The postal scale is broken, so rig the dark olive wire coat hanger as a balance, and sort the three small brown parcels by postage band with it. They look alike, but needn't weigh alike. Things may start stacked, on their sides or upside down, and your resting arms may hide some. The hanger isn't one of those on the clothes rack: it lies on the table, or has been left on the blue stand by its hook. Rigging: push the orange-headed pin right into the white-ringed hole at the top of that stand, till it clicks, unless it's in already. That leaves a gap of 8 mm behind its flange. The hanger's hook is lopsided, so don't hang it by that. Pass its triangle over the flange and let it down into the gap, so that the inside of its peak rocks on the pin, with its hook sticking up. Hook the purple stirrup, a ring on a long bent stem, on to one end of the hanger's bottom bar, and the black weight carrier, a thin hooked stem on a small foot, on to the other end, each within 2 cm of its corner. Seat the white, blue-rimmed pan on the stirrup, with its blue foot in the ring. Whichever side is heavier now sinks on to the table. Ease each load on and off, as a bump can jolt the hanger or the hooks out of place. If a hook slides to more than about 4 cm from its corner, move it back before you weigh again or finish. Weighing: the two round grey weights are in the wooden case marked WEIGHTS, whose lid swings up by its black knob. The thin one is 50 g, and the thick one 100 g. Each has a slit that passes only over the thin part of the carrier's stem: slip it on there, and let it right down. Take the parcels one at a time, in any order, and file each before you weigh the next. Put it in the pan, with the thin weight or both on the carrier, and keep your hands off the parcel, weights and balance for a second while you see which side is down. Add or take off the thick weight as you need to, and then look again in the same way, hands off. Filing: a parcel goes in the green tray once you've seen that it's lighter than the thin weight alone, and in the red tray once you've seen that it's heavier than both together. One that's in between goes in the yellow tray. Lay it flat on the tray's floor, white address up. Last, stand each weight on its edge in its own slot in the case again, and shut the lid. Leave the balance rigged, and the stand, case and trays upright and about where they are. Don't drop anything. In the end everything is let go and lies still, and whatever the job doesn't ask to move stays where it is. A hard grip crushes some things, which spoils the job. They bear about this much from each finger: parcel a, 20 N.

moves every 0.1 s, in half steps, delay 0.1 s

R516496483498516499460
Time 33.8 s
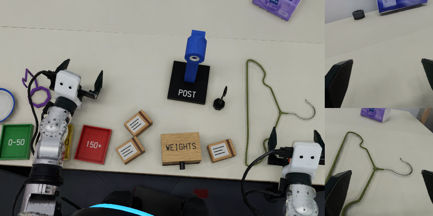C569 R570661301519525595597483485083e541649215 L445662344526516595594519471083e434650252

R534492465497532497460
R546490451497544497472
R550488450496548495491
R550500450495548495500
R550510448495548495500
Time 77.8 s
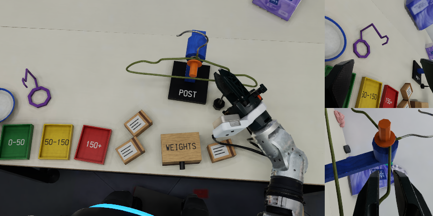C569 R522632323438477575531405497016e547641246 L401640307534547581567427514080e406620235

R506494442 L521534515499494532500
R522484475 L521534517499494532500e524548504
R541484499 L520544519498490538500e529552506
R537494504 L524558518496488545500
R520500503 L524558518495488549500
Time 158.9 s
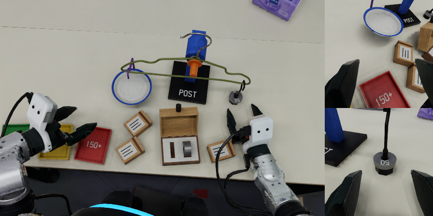C569 R544671317481522596598499519058e558634237 L453653305565549557574475437067e428648243

R515458452 L541532453510524522500
R521454450 L541534453510524522500
R527450451 L539532455510522520500
R518460468 L531520470508516514500
R506476486 L526516476507514510500
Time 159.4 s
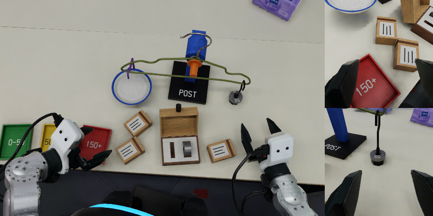C569 R549663305480522596598498521058e565625227 L461661294566557549565489425067e430648230

R501490498 L523516477507512510500
R504496499 L521518473505512509500
R504496501 L519512480505510509500
R504498501 L516510483504508507500
R506498498 L515508485504506505500
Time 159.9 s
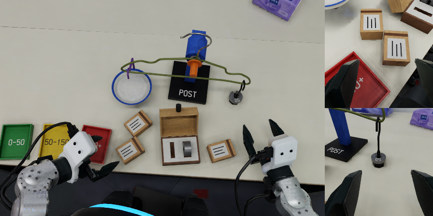C569 R549661305479521596598499521058e566623226 L465665289566560545559496419067e430646225

R504498499 L513508486504506505500
L513508486503506503500e494490485
L513508486503506503500
L511506487
L510502491
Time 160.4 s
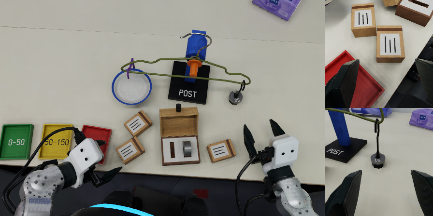C569 R549661304480521596598500520058e566623225 L466667287564563544556501417067e429644222

L505500495
L505500496
L505500496
L505500496
L503500497
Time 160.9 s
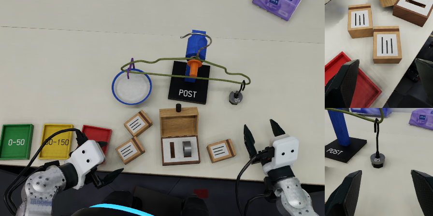C569 R550661304480521596598500520058e566623225 L467667287565562544555501417067e429644222

hold
hold
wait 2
L507510504
L515522510501502502500
L513522509
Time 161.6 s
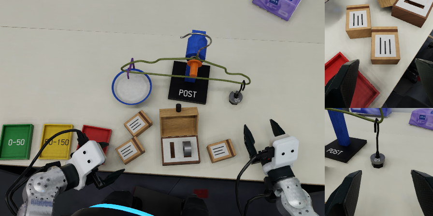C569 R550661304480521596598500520058e566623225 L469668286566561543555500417067e430644222

L512522511
L512520511
L514520513
L509516510
L507514510
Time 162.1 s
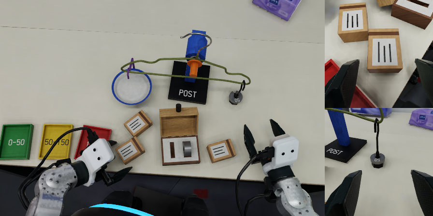C569 R550661304480521596598500520058e566623225 L472672288566562542554500416067e431646224

L507512510
L509512510
L509514510
L507512509
L504508505
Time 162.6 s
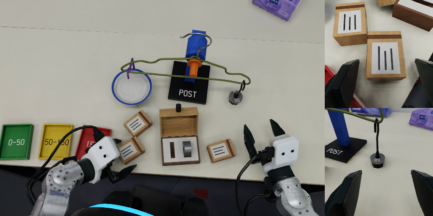C569 R550661304480521596598500520058e566623225 L474674290566562542554499416067e432647226

L499504504
L499502502501500502495
L499502502501500502495
L499502502501500502492
L499502502501500502492
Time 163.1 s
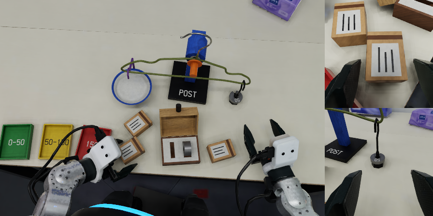C569 R550661304480521596598500520058e566623225 L475675290566562542554500416062e433648226

L498502501500500500492
L498500501500500500492
L500500500500500500492
L500500500500500500492
L500500500500500500492
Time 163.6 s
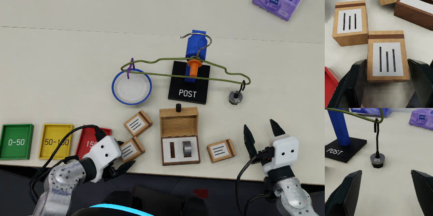C569 R550661304480521596598500520058e566623225 L474675290565563543555500416048e433648227

L500498500500500500492
L500498500500500500492
L500500500500500500492
L500500500500500500495
L501498502502500499495
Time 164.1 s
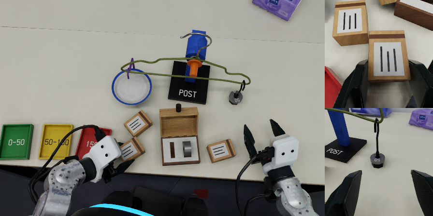C569 R550661304480521596598500520058e566623225 L474675290565563543555500416042e433648227

L500500500500500500506
hold
hold
hold
L499472502
L497444505
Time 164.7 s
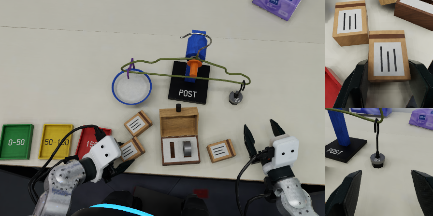C569 R550661304480521596598500520058e566623225 L474675291565563543555500416042e432648228

L474426532500492500500
L451430556498482501500
L445446568496478501500
L452460564494480500500
L460474557494484500500
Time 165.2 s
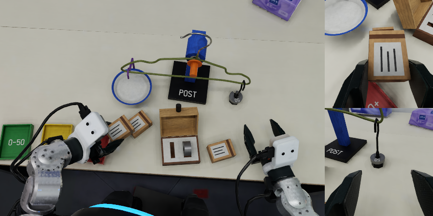C569 R550661304480521596598500520058e566623225 L469661299562562548559503420042e429649241

L481488564494488500500
L500496573496492499500
L510502572
L518508563
L524506555
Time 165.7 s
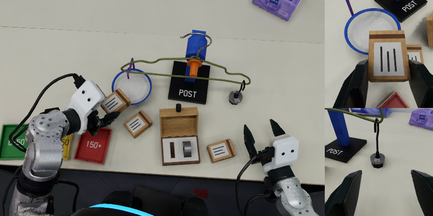C569 R550661304480521596598500520058e566623225 L467657315559563551565501424042e430647257

L526504549
L513504530
L510502526
L512498526
L515496529
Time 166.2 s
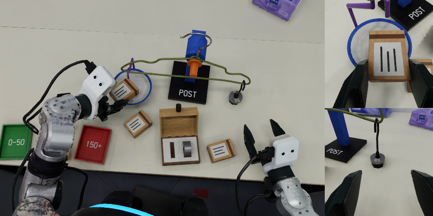C569 R550661304480521596598500520058e566623225 L471658323559564550565499424042e434646264

L509498524
L507496523
L507494523
L509494523
L507494523
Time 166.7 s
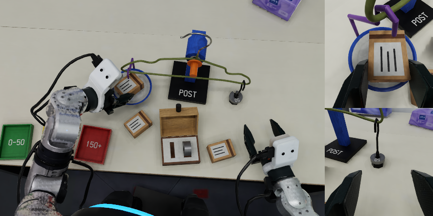C569 R550661304480521596598500520058e566623225 L474659326559564549565499424042e436645267

L504494520
L502492514
L501492510
L500490508
L498490509
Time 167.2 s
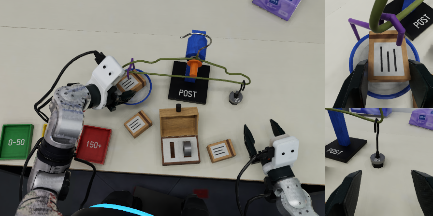C569 R550661304480521596598500520058e566623225 L475659328559564549565499424042e437645269

L498490509
L498494507
L497498505
L497498503
hold
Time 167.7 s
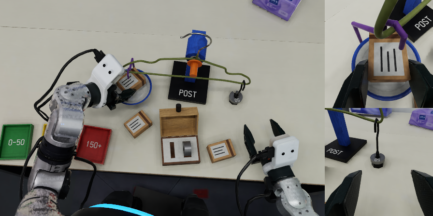C569 R550661304480521596598500520058e566623225 L475658329558564550565500424042e438645269

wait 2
L502514499499500498500
L502530499499500496500
L508540498498500494500
L512542497
L520538496
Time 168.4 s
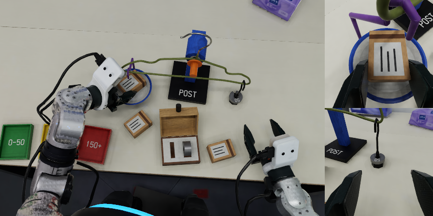C569 R550661304480521596598500520058e566623225 L475663329559563551566499425042e439647266

L523540493
L527542492
L526542490
L517530493
L510516493
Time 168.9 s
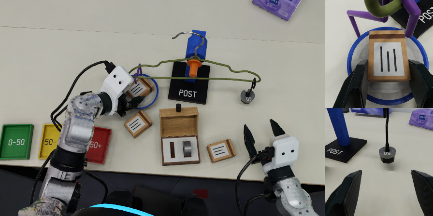C569 R550661304480521596598500520058e566623225 L479670329560562551566498425042e442649263

L505508495498502501516
L504508493496502501516
L504508493496502499511
L504506493
L503504495
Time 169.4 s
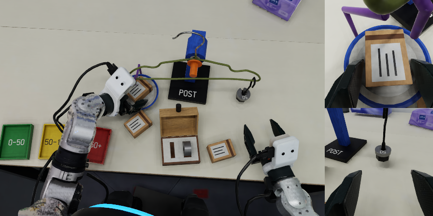C569 R550661304480521596598500520058e566623225 L480671328560562551566499425057e443650263

L503504495
L503502497
L496488499
L490472501
L486458502
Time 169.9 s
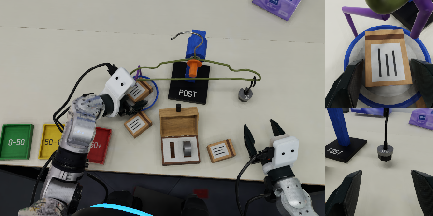C569 R550661304480521596598500520058e566623225 L480671328560563550565498424057e443650263

L485452504
L487452504
L485452504
L488460501
L489468499
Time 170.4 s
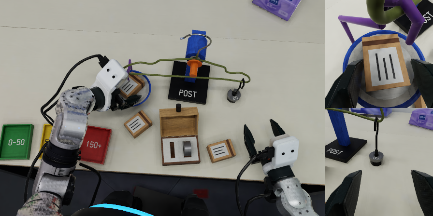C569 R550661304480521596598500520058e566623225 L476663328559564549565498424057e439647266

L482474487
L472474481
L469476478
L482482487
L485484490
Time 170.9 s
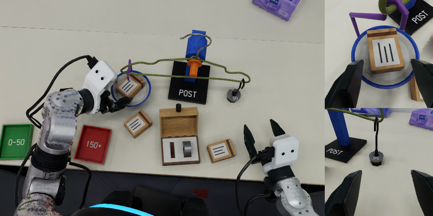C569 R550661304480521596598500520058e566623225 L472659325559564549565497424057e435646266

L485486490
L480486489
L483486490
L483488492
L486488494
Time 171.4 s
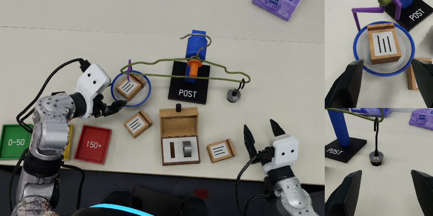C569 R550661304480521596598500520058e566623225 L469657322560563549565497424057e432645264

L486488494
L488490495
L491494498
L494496502
L494496502
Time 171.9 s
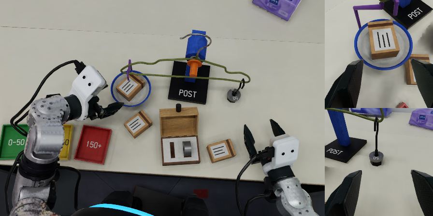C569 R550661304480521596598500520058e566623225 L467656320560563549565497424057e431645263

L494496502
L495496504
L497496503
hold
hold
